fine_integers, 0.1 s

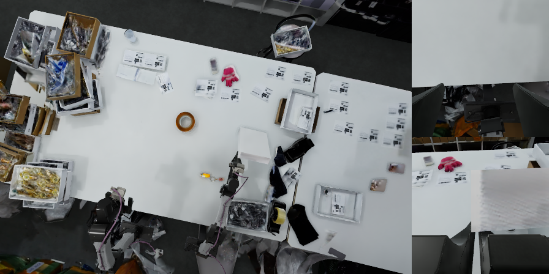R 677 -299 187, 100 -2 4, -2 -100 -2, 4. L 280 272 307, 48 -2 -88, -2 -100 1, 87. Camera 658 -103 1503, 5 2 -100, 23 -97 0
67665,-29864,18708,21812,-343,22593,418,27957,27176,30713,30239,-250,7771,8700

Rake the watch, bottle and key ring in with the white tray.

62814,-30099,19755,22303,-293,22066,0,27961,27179,30734,30238,-254,7788,8700
